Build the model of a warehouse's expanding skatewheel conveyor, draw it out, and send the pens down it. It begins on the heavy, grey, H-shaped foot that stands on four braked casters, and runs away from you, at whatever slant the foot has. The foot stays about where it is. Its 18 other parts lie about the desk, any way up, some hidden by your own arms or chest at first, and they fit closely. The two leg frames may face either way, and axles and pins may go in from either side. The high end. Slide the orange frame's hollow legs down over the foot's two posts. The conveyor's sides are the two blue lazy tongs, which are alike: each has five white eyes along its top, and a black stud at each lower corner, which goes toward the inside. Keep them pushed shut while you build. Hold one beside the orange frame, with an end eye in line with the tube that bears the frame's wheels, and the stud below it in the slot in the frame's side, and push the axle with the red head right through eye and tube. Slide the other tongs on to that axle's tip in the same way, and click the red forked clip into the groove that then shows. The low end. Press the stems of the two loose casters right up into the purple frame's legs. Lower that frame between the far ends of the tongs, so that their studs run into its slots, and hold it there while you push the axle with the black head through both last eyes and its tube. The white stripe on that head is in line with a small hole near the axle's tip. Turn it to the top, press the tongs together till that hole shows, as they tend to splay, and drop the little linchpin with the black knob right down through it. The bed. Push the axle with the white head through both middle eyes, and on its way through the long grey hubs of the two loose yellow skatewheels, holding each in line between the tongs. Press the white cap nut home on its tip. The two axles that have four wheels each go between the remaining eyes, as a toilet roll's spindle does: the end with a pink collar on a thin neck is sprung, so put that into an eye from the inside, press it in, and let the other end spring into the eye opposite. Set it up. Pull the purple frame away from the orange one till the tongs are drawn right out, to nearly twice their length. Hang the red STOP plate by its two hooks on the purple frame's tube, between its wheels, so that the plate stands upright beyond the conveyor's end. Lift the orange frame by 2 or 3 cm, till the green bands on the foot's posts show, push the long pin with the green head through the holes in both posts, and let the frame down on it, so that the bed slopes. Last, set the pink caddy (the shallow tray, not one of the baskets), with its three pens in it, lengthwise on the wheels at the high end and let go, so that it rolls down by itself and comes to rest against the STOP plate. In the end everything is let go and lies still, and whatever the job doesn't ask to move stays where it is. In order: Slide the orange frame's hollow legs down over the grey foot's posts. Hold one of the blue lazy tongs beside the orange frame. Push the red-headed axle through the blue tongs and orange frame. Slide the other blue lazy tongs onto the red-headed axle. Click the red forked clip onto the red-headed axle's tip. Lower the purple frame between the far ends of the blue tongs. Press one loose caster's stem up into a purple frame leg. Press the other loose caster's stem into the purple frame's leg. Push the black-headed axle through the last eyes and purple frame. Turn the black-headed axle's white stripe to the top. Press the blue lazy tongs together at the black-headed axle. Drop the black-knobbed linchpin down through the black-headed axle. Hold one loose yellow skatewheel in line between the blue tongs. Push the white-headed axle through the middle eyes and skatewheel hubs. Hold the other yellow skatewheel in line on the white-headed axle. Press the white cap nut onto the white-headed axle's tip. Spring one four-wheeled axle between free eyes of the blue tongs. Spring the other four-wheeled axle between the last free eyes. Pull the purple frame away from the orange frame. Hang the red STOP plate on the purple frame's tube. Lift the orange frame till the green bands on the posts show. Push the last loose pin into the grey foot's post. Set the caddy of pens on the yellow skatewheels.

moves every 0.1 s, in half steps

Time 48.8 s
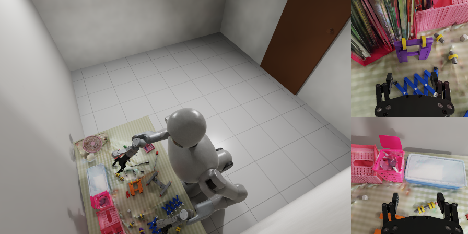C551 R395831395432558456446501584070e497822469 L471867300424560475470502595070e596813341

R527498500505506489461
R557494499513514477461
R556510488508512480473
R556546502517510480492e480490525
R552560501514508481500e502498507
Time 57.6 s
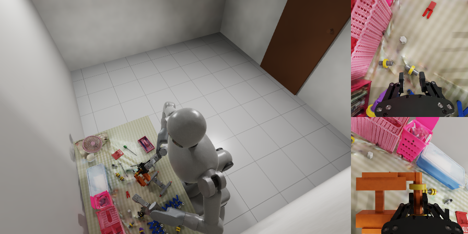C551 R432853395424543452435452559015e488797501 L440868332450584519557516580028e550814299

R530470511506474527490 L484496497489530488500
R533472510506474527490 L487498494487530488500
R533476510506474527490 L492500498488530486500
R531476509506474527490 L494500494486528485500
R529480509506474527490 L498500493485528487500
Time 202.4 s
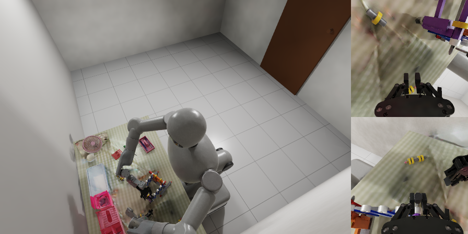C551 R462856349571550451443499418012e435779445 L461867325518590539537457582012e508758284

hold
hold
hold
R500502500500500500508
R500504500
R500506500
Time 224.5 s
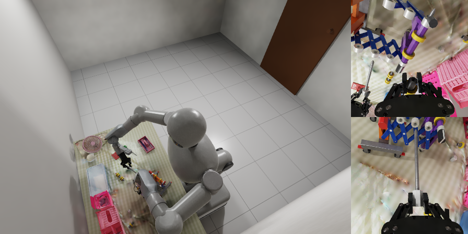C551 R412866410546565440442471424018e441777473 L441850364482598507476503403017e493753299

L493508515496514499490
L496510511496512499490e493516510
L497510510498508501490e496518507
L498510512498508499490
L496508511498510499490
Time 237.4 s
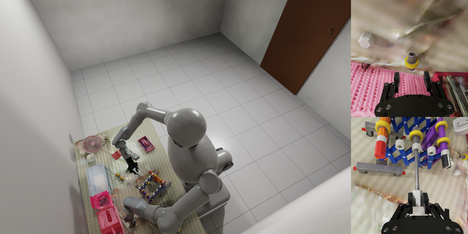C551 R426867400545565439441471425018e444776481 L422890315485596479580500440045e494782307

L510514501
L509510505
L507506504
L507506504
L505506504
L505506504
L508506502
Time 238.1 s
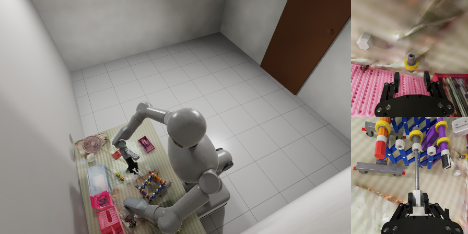C551 R426867400545565439441471425018e444776481 L422890316485597479580500440045e494783308

L508506502
L507504504
L508504502
L508506502
L508506502
L508504502
L508504502
L505522497
L504536495
L509538499
L508530502
L506526500
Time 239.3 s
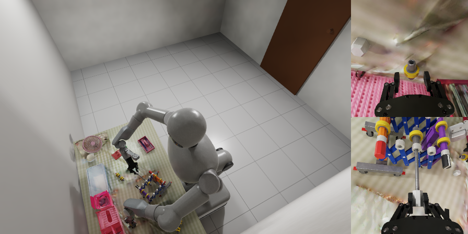C551 R426867400545565439441471425018e444776481 L421896314484596479580500440045e494786311

L506524500
L508522500
L508516502
L506514502
L504516501
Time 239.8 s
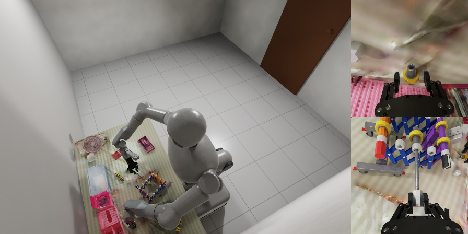C551 R426867400545565439441471425018e444776481 L421899313484597479580500440045e494789314

L504520501
L507514504501502498460
L507508504501502498460
L507506504501502498467e506510500
L506504502499500498471
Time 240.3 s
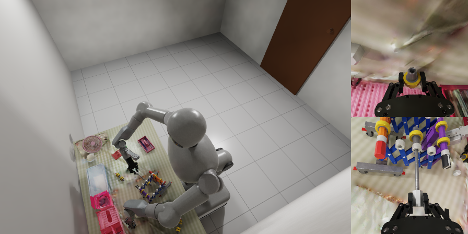C551 R426867400545565439441471425018e444776481 L421901313484596478580499439029e494790316

L509508505502498499471
L505506504501500498471
L507504504
L507504504
L506504506
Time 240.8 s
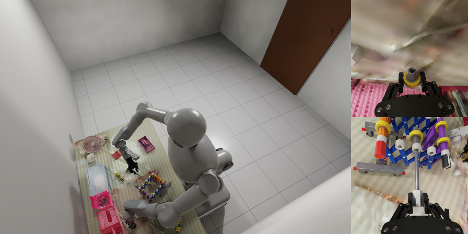C551 R426867400545565439441471425018e444776481 L421901313485596478580499440029e494791316

L507504504
L507504504
L505504504
L505504504
L505504504
L505504504
L505504504
L505504504
L505504506
L505504506
L505504504
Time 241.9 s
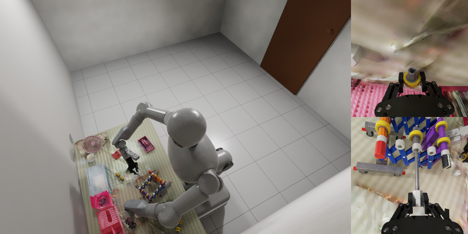C551 R426867400545565439441471425018e444776481 L421901313485596478580499440029e495790315

L506504502
L506504502
L508478502
L508450502501504498490
L520418498501518502490
L539404497501528502490
L553404497500536500490
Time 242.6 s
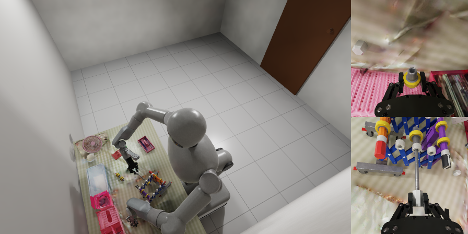C551 R426867400545565439441471425018e444776481 L428885315483597482570499429029e499779298

L552408501500538500490
L553418512500540500490
L549426517499538502490e545454447
L546436527500538500490e542464458
L544442534500538500490
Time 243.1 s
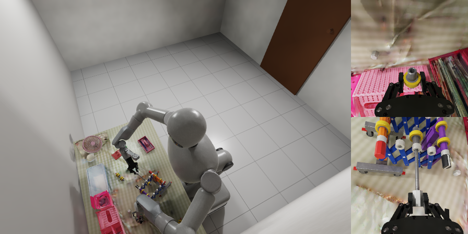C551 R426867400545565439441471425018e444776481 L440867320477597489541499409029e510766284

L540448539499540502490
L542456542500540500490
L540462546500538500490
L538466547500538500490
L539472552500540500490
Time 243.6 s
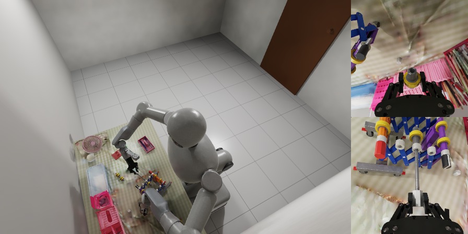C551 R426867400545565439441471425018e444776481 L450856332474597498506499400029e514759280

L538476553500538500490
L536482559501538498490
L536488561498540499490
L532496566498540499490e482508511
L530502572501538498490e476514516
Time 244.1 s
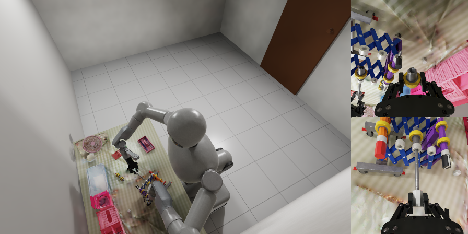C551 R426867400545565439441471425018e444776481 L458853347475597506471498404029e512757281

L520504552502524499490
L516508551501522498490
L515512559500526500490
L517514562500526500490
L514516548501520498490
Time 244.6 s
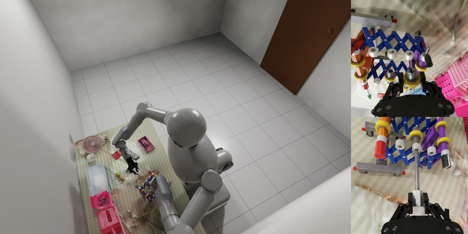C551 R426867400545565439441471425018e444776481 L461855361476596512451499413029e505760286

L511516541501516498490
L509514532499512498490
L509512526499510498490
L506510521500508500490
L505508516500508500490
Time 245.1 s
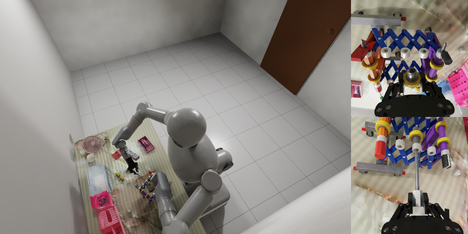C551 R426867400545565439441471425018e444776481 L462857368478596514443499418029e501762291

L506508514499506498490
L505508512499506498490
L505508512e496512507
L505508512500504500490
L503504511
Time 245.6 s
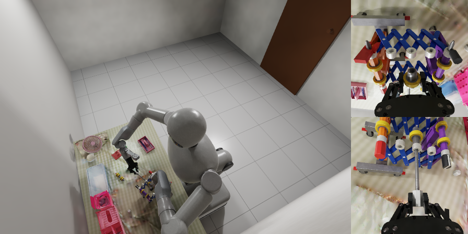C551 R426867400545565439441471425018e444776481 L463858371479597515440499420029e499764292

L503502505
hold
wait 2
L495514503500502500490
L491526503
L496522501500502500490
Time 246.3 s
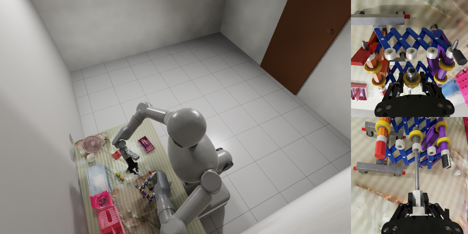C551 R426867400545565439441471425018e444776481 L461861372478596515439499421029e499765294

L499520502
L500520500
L502516499
L502514499
L502516501
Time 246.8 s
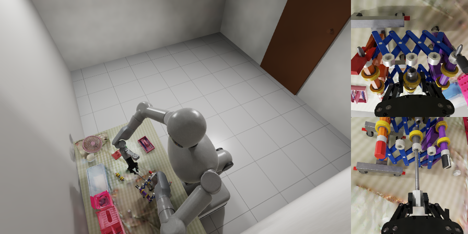C551 R426867400545565439441471425018e444776481 L461865372478596515439499421029e498768294

L502516501
L502514501
L502516499
L502514499
L502508499
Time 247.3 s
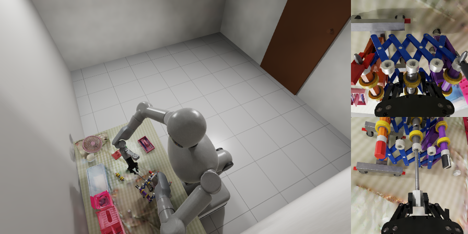C551 R426867400545565439441471425018e444776481 L461868372478596515439499421029e498769295

hold
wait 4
R502500499500502500490
R505500497
R508498494
R509500492
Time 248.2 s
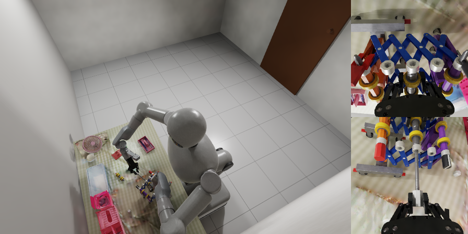C551 R428867399545565439440471425018e445776482 L461868372478596515439499421029e498769295

R511500491
R514500490
R519498485
R524500482
R530500478
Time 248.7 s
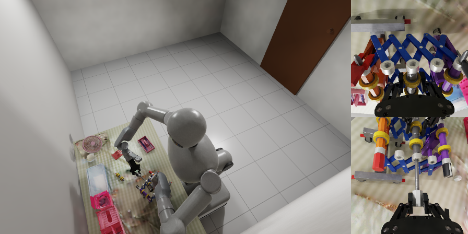C551 R432867395545565439440471425018e445775482 L461868372478596515439499421029e498769295

R535500475
R532500478
R526500483
R521500486
R519500487
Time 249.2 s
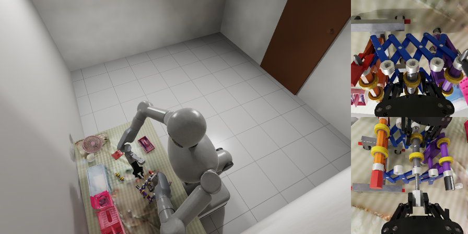C551 R438867391545565439440471425018e445776483 L461868372478596515439499421029e498769295

R519500487
R519500487
R516500490
R515500492
R516500490
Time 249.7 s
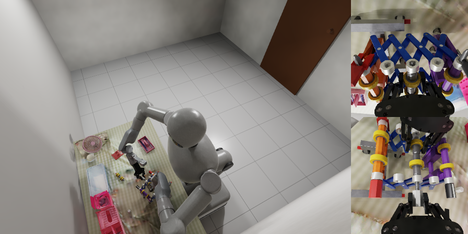C551 R441867388544565439440471426018e445776483 L461868372478596515439499421029e498769295

R517500491
R518500489
R515500492
R512500493
R509500497
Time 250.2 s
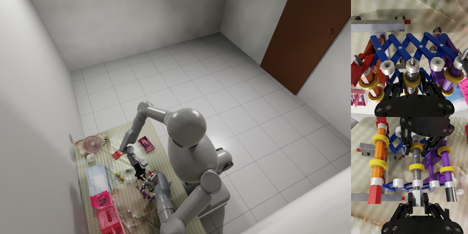C551 R443867387544565439440471426018e445776483 L461868372478596515439499421029e498769295

R509500497
R509500497
R507500496
R507500496
R507500496
R507500496
R507500496
R507500498
R507500498
R507500498
R507500498
R507500498
R507500498
R507500498 L500500500500500500514
R507500498 L500500500500500500511
R507500498 L500500500500500500509
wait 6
L503474497
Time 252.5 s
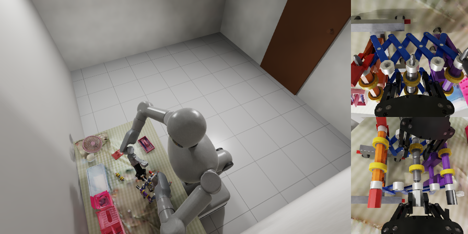C551 R444867386545565438440471426018e445776483 L462868372479596515439499421039e498769295

R499498502 L509446492
L478438491501496504500
L450444491502494507500
L446452492504494507500
L439468481504494507500
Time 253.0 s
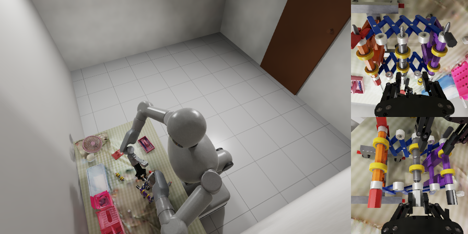C551 R444866386545565438440471426018e445776483 L455855371475595517441499419039e499762292

L433482473504492507500
L426486467504490507500
L456492478503494505500
L460508473503494505500e511516491
L452522464504492507500e514524490
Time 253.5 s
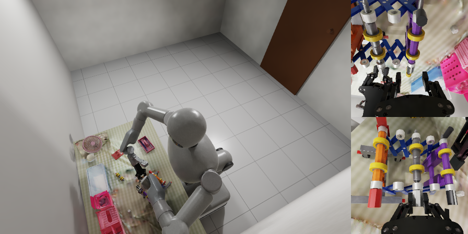C551 R444866386545565438440471426018e445776483 L441854365469593519445498417039e501763291

L445532454505490506500
L467520471503494503500
L472528468501494502500
L465540464503494505500
L460550454503492505500
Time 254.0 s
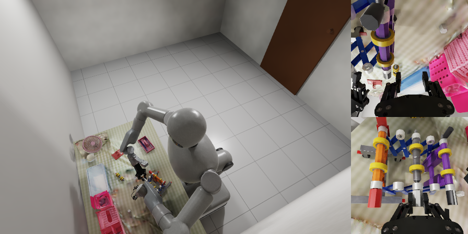C551 R444866386545565439440471426018e445776483 L431861357463591521449499414039e502767290

L476534468501494502500
L480536469501494502500
L475548465503496503500
L474560456503494503500
L483540472
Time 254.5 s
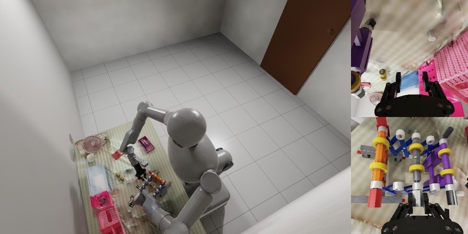C551 R444866386545565439440471426018e445776483 L424872348459589521453499412039e503772291

L490542472500496500500
L483550468501496502500
L485560460501496502500
L492544472
L494536477500498500500
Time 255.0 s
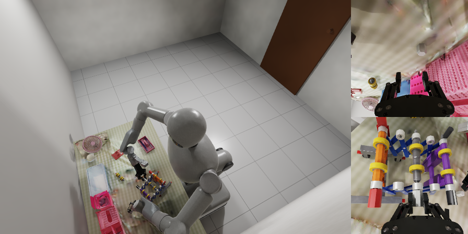C551 R444866386545565439440471426018e445776483 L420883341457588522455500411039e503777293

L491532481501498502500
L494532479
L496528484
L498522487500498500500
L499518489e506516502
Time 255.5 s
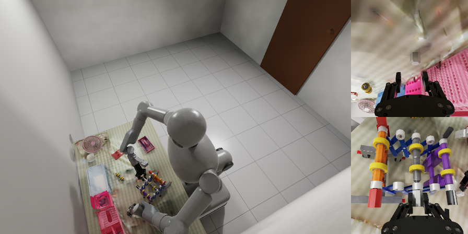C551 R444866386545565438440471426018e445776483 L419889338456587522456500410039e502781295

L499514491
L497512491502498501500
L495512490
L497514491
L499510496
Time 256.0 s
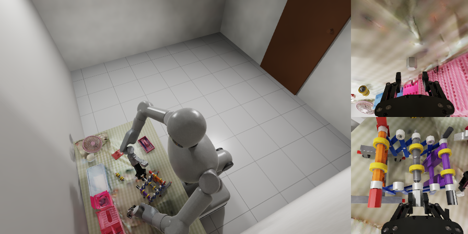C551 R444866386545565438440471426018e445776483 L418892336455587522456500410039e503783296

L501506496
hold
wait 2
L491516501
L486528506499498502500
L489528509
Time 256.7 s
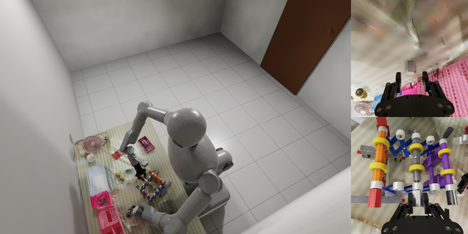C551 R444866386545565438440471426018e445776483 L416895336454586522457500410039e502786299

L493524508
L491518503
L493516504
L493514502
L497510503
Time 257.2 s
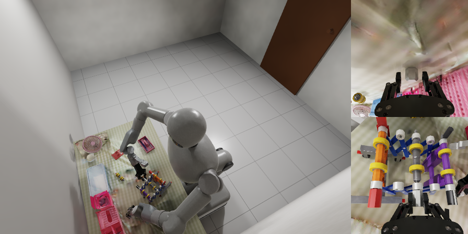C551 R444866386545565438440471426018e445776483 L414899337454586521457500410039e500789304

L498510501
L495512503
L493514502
L497508503500500500460
L500504500500500500460
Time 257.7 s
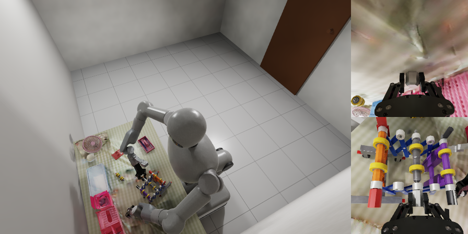C551 R444866386545565439440471426018e445776483 L413902338454586522457500410025e499791307

L501500498500500500474
L501500498498500499477
L501500498498500499477
L500500500500500500477
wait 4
L500474500501498498490
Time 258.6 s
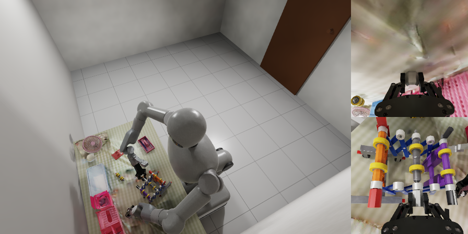C551 R444866386545565439440471426018e445776483 L413901338455587521457500410023e499790306

L500446500502496499490
L487436500509486499490
L485446500512478495490
L484454505514472494490
L481454507518468495490
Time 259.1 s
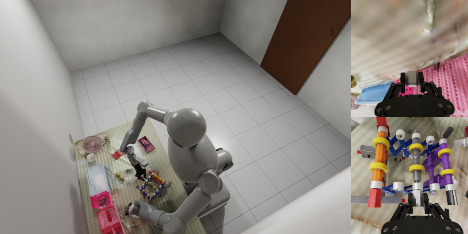C551 R444866386545565439440471426018e445776483 L411889339455587521474510404023e501786300

L483456507518466495490
L486460506519466493490
L489462509519468493490
L490464505517468493490
L492466506517468493490
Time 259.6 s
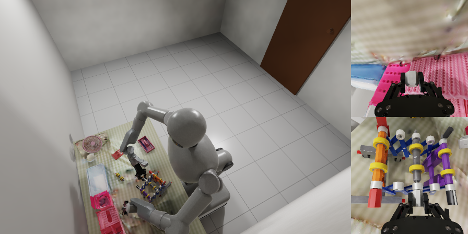C551 R444866386545565439440471426018e445776483 L408879341454586521506526404023e503786298

L493466504518466495490
L494466505518466495490
L499470504516466495490
L499472502516466496490
L501474502516466495490
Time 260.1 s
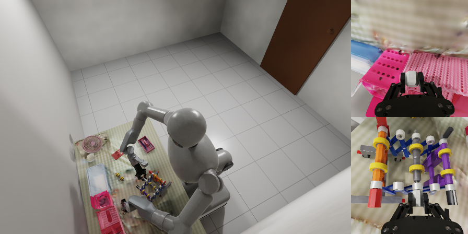C551 R444866386545565439440471426018e445776483 L407871341452586518537539416023e506789296

L502476501514466494490
L504476501514466496490
L508480500516466496490
L509480499516464495490
L511482497514464494490
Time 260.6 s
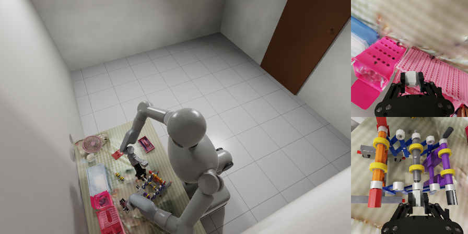C551 R444866386545565439440471426018e445776483 L408866340450586513564546438023e509792296

L513482498514466494490e518524501
L516488496516466495490e520524502
L517490499516466495490
L520490496516466495490
L520490496516466495490
